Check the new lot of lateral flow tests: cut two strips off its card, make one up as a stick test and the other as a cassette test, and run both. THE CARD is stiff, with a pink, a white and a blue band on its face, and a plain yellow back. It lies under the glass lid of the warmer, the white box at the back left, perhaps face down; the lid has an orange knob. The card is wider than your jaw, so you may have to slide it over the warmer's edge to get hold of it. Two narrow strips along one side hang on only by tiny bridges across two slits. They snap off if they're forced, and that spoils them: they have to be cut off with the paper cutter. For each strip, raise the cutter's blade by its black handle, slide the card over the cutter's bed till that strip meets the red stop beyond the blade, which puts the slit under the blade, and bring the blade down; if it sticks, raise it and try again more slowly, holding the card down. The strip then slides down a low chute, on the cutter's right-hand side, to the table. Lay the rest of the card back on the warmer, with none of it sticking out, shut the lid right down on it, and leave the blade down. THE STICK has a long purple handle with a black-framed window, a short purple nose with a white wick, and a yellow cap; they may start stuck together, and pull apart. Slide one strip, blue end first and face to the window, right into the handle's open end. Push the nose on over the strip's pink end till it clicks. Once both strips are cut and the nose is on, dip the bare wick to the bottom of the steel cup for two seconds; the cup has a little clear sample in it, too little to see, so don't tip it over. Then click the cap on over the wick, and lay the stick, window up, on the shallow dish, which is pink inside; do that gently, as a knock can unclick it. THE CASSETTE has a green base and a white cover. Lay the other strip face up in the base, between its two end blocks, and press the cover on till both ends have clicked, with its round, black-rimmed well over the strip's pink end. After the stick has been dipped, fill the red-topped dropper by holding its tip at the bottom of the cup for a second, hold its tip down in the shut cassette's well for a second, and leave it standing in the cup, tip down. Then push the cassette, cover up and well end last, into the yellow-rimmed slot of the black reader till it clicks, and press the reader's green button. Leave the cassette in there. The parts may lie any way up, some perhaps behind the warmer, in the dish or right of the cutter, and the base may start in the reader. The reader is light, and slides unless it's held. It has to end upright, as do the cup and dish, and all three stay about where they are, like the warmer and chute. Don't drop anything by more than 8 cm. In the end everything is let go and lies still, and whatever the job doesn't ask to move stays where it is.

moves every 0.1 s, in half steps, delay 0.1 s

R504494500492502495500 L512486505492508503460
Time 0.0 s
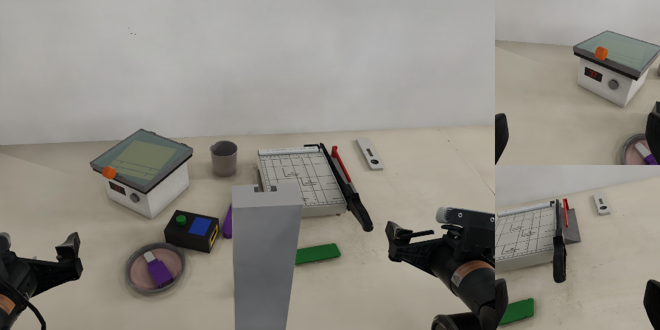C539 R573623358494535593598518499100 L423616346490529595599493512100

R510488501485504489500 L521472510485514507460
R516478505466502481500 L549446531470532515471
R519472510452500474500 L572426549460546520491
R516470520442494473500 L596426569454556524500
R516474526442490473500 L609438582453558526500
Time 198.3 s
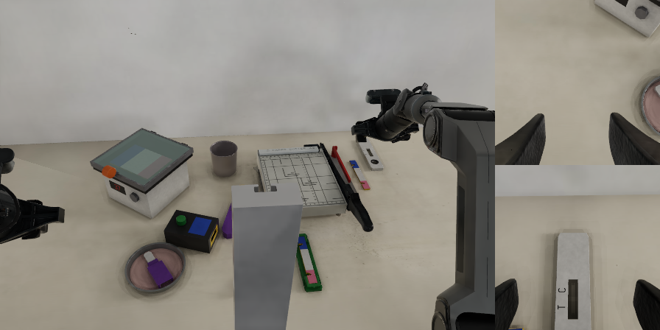C539 R586648463497578563600500504083 L415614353493582556599500511045

R492556499498498500490
R492546499498498500490
R492534499500498500490
R492528499498498500490
R492522499498498500491
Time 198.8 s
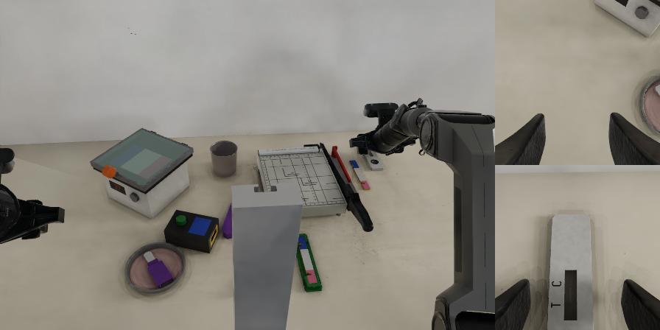C539 R586656463497578563600500504064 L415614353493582556599500511045

R492518499498498500494
R492514501
R492512501
R492512499
R492510499
R492510501
R492510499
R492510499
R492510499
R492510499
R492510499
R492510499
R492510499
R494510499
R494510499
R494510499
R494510499
R494510499
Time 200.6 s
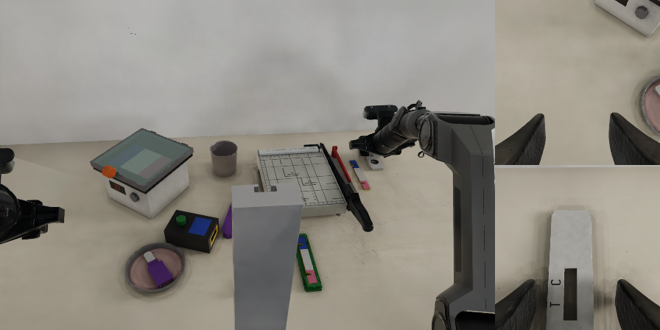C539 R586658463497578563600500505057 L415614353493582556599500511045

R494508499
R496504500
hold
hold
hold
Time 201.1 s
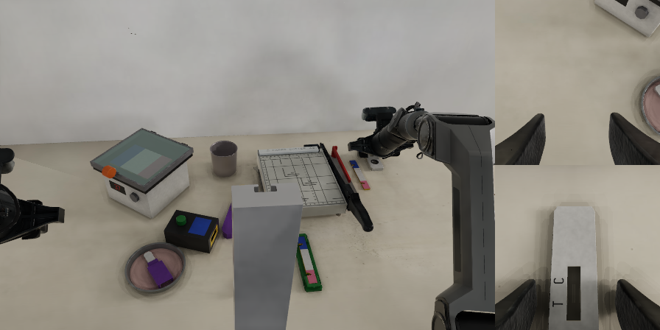C539 R586659463497578562600500505057 L415614353493582556599500511045

R496500500500500500460
R494500501500500500460
R494500499500500502460
R496500500500500502468
R498500500500500500468
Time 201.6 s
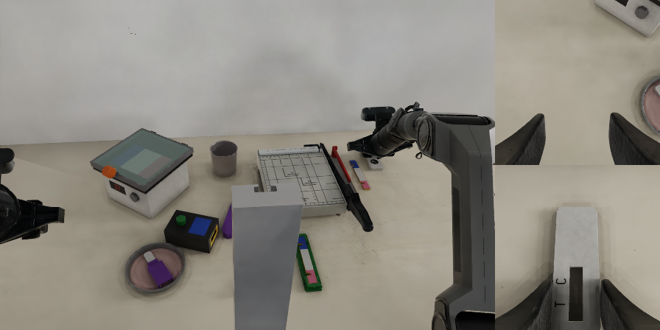C539 R585659463497578563600500505033 L415614353493582556599500511045

R500500500500500500468
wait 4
R500486498 L506504503498498498508
R498470498 L514508503496496498508
R498436498 L528518507490490495500
R498406498 L537526511486486495500
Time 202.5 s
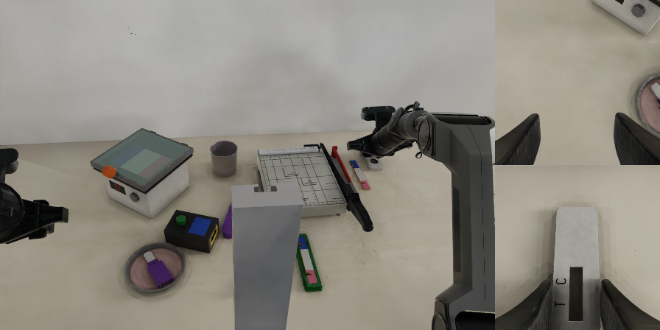C539 R585658463497578562600500505033 L417615353494583555599499511052

R500418500 L547534516483480492500
R500444502 L554542521479476492500
R486450475508484483490 L578556527469468487500
R471442445511468467490 L598570527461462484500
R441426422520458460490 L616584527453456484500
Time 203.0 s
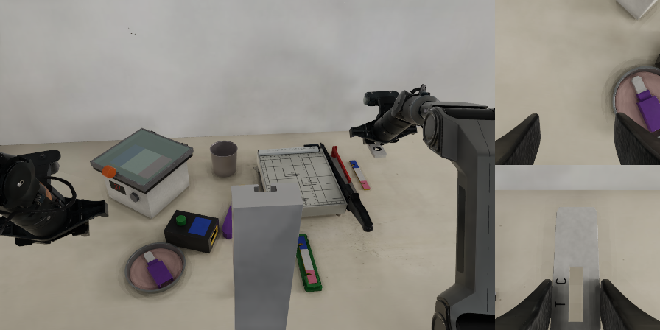C539 R583645458497578563599495511033 L433624357494593537596495528052

R417418414528456460490 L628590526447452483500
R402428409529462470490 L619582521451456484500
R396440406526470480490 L609574514455460484500
R397458398521482490490 L578556505465470489500
R399470392518488498490 L552542501475480492500
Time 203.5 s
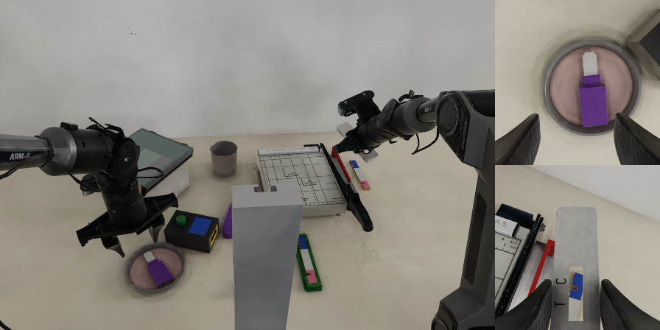C539 R566634440494569573590473533033 L454638363498600509585497552052

R406486385514494505490 L525524494484488497500
R414496382509500511490 L511514493490494499500
R427512375503506516490 L503510492494498499500
R435524372498512520490 L501510492
R452538367490518521490 L501510492
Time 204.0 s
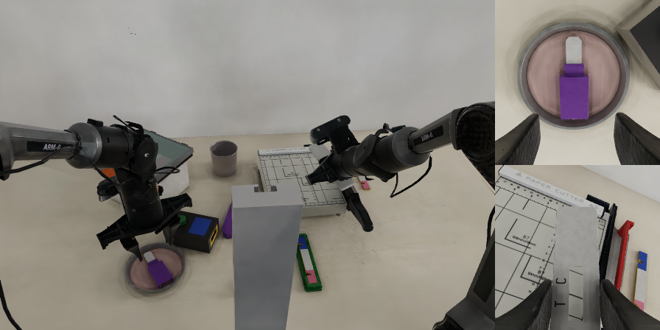C539 R546634415488564576590475535033 L459641363500600502581498558052

R462546366486522525490 L499510492
R478556365480528524490 L499510492
R488564364476532524490 L499510492
R499560379474534520490 L499510492
R508554394476534516490 L499510492
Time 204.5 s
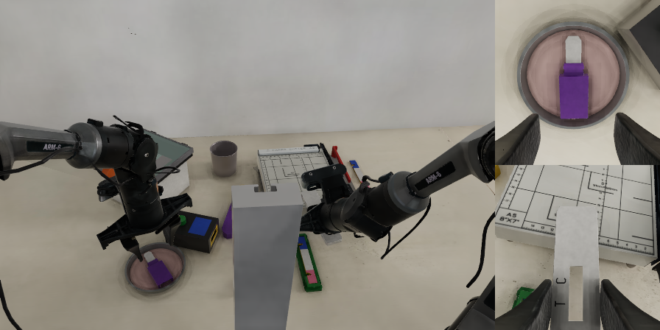C539 R539646386490572568597491524033 L459641363501600502581498558052

R509538426483526513490 L499510494
R511526449489520509490 L499508494
R506512474493512505490 L498506496
R505506488498506504490 L496506496
R502502496 L496504496
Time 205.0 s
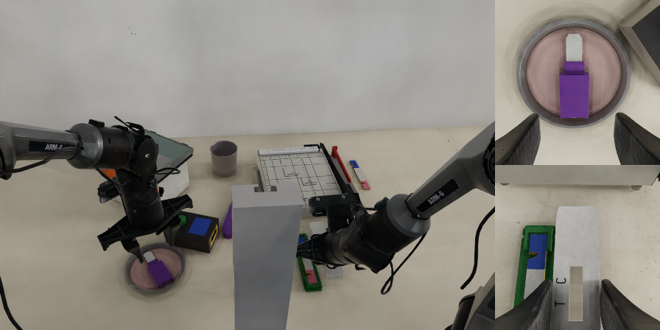C539 R540652373495578562600499510033 L459641363501600501581499558052

L498504496
L498504498
L498504498
L498504498
L498504498
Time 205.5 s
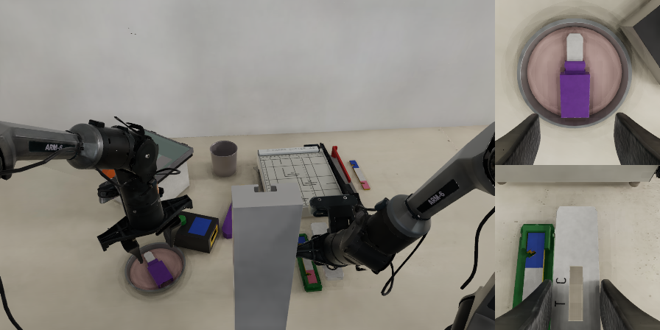C539 R540653373495579562600500508033 L459641363501600501581499558052

L498504498
L498502498
hold
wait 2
R494500499
R486500499
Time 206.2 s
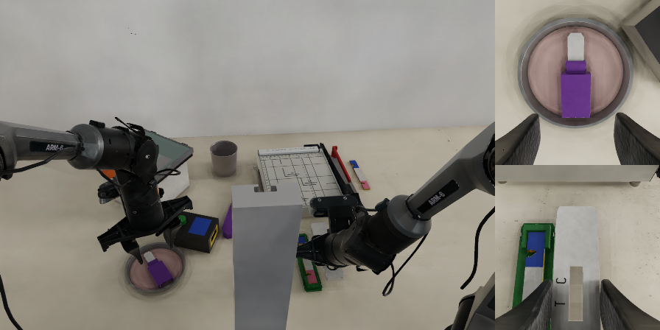C539 R540653373494578562600500509033 L459642363500600500581500558052

R472502497
R460504498
R454508498498500500490
R456510498
R470512499
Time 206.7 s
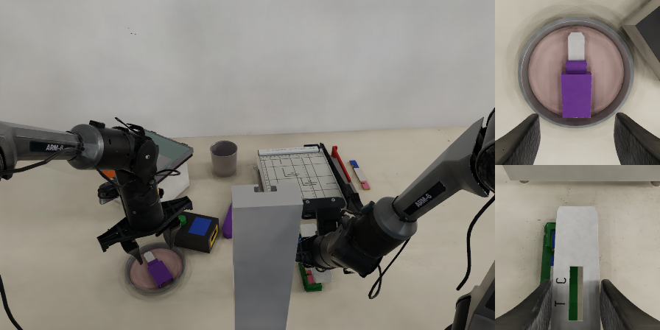C539 R533653372493578562599500510033 L459642362500600500581500558052

R484516501
R494514501
R494510503
R494506503
R494504503
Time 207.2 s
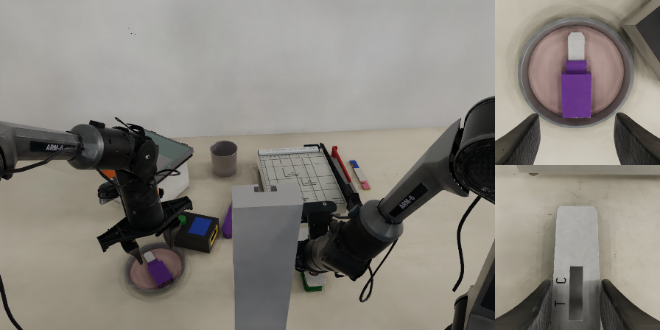C539 R532655371494579561599500510033 L459642362500600500581500558052

R494502503
R496502504
R496502504
R496502504
R496502504
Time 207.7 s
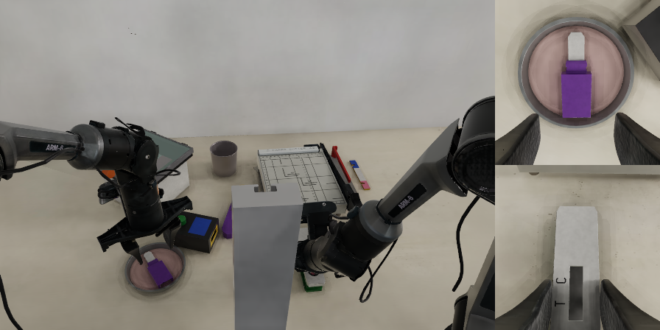C539 R531655371494579561599500510033 L459642362500600500581500558052

R496502504
R496502502
R496500502
R496500502
R496500502
R496500502
R498500502
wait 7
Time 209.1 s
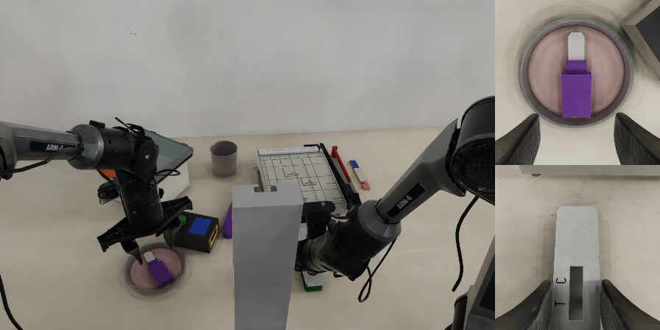C539 R531655372494579562599500510033 L459642362500600500581500558052

hold
R500504500
R500506500
R500506500
hold
R498502502
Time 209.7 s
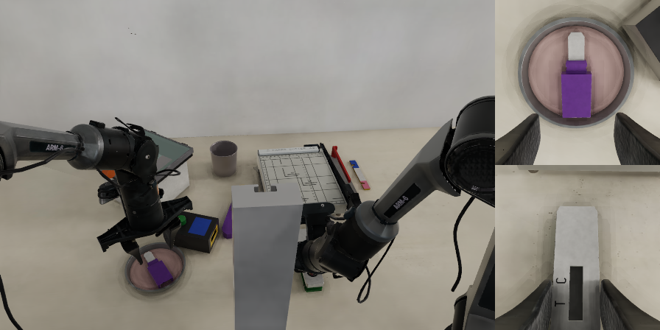C539 R531656372495579561600499510033 L459642362500600500581500558052

R498502500
R500502500
hold
R500502498
R500502496
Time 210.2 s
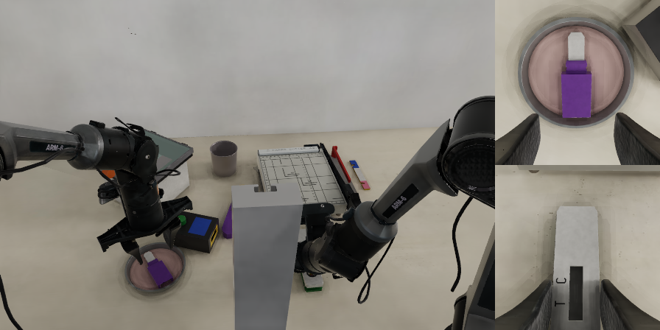C539 R531656372494579561600500509033 L459642362500600500581500558052

R502502496
R504502498
R504502500
R504504502
R502504500
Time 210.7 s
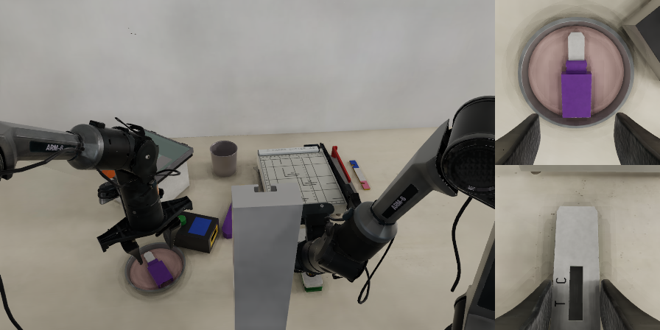C539 R531656372494578562600500510033 L459642362500600500581500558052

R502504500
R500502500
R498502498
R498502496
R499502494
R500504496
R504504498
R504504498
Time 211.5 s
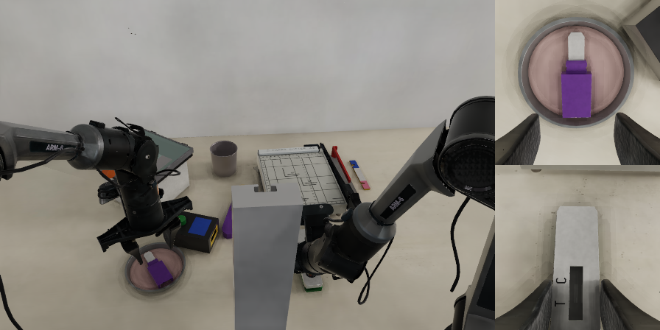C539 R531657372494579562599500510033 L459642362500600500581500558052

R504506498
R502506496
R502504496
R504506496
R504506496
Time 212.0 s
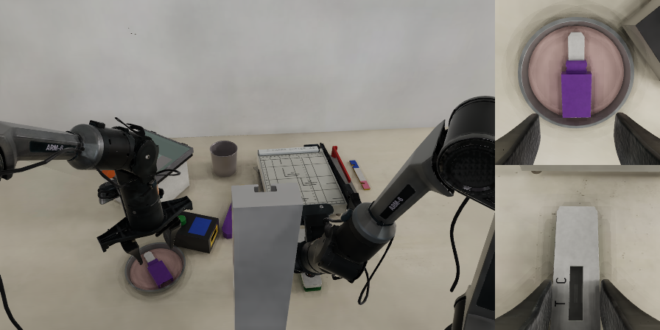C539 R530657372494578562600500510033 L459642362500600500581500558052

R504506496
R504506496
R504506496
R504506496
R504506496
R504506496
R504506496
R505506494
R507504495
R504500496
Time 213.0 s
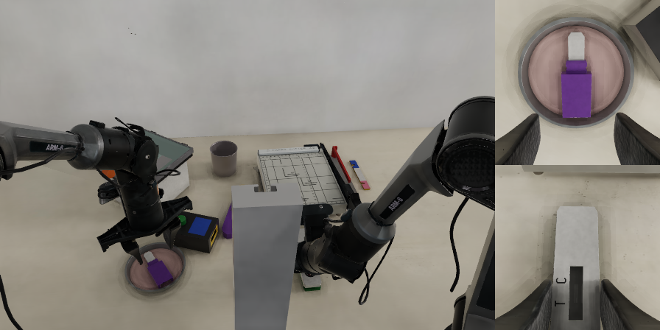C539 R530657372493578562599500510033 L459642362500600500581500558052

R504498496
R502488498
R500480498
R498472500
R492470503502500504490
R492476503
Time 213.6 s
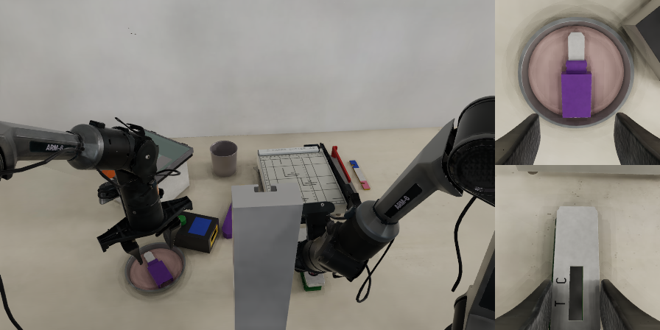C539 R532655372495579562599498510033 L459642362500600500581500558052

R496484502
R516488503
R536490503
R542492502498498502490
R538494501
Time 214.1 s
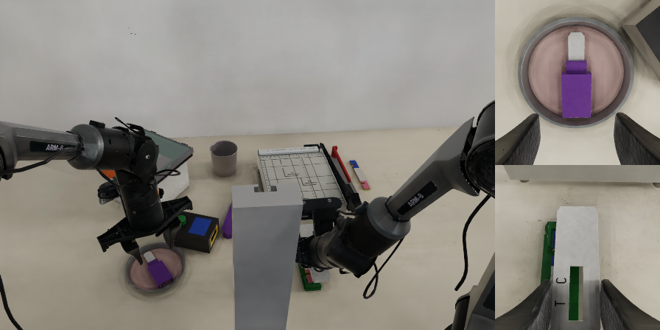C539 R536653372495578562600498510033 L459642362500600500581500558052

R524494500
R514494499
R504494498
R500494500
R498494500
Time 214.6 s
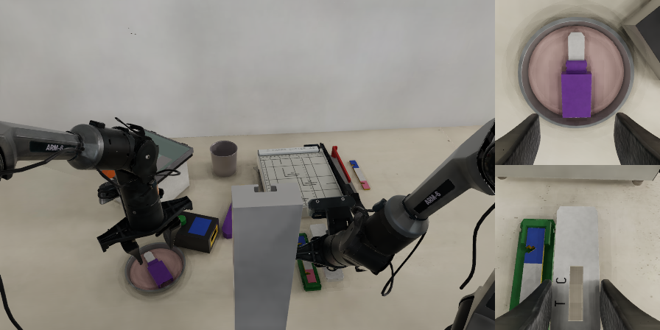C539 R540653373495579561599498510033 L459642362500600500581500558052

R496494500
R496494498
R496494498
R496494498
R496494498
R496494498
R496494498
R496494498
R496494498
R496496500
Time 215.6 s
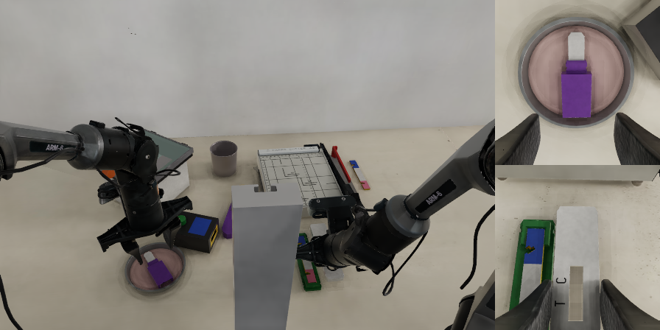C539 R540653373495579561599499510033 L459642362500600500581500558053

R496496500
R496496500
R498496500
R498496500
R498496500
R498496500
R496496500
R498496500
R498496500
R496496500
R498496500
R498496500
R488496499
R478498498
R458498498500502502490
R440500499
R450504501
R468510503
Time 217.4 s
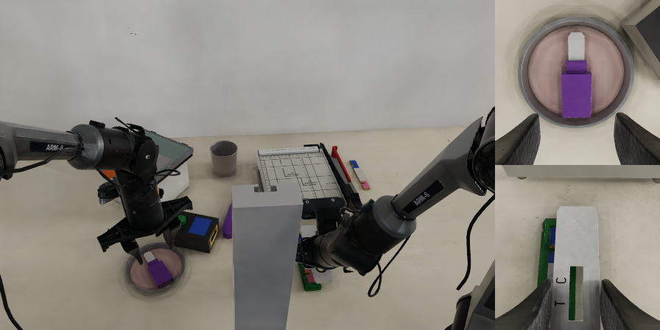C539 R534654372494579561600500510034 L459642362500600500581500558053

R484510503
R492506503
R491500505
R491496505
R493496505
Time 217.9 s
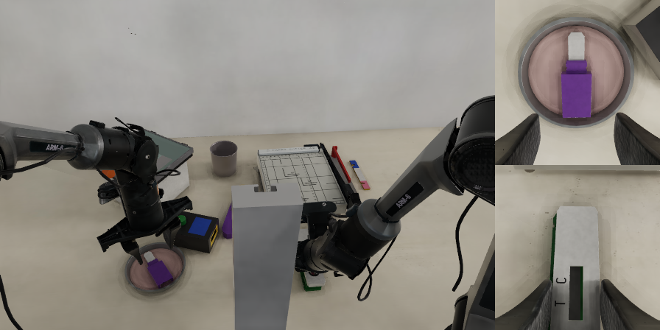C539 R532656372495580560600499509034 L459642362500600500581500558053

R493494505
R493494505
R493496505
R493496505
R493494505
R494494503
R494494503
R494494503
R493494505
R493494505
R496496504
R496496504
R496496504
R496496504
R496496504
R496498504
R496496504
R498498502
hold
R498500502
R496502502
R496504502
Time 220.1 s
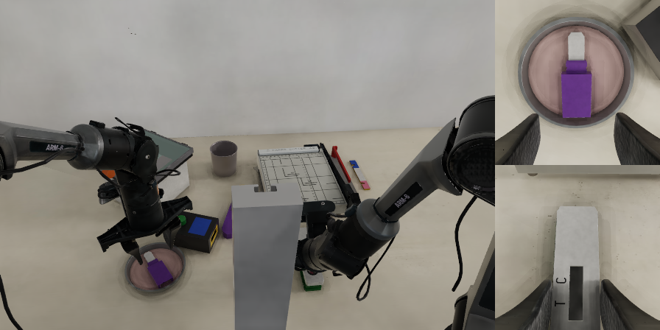C539 R531656372495579561600500509034 L459642362500600500581500558053

R496504502
R496502502
hold
R498502500
hold
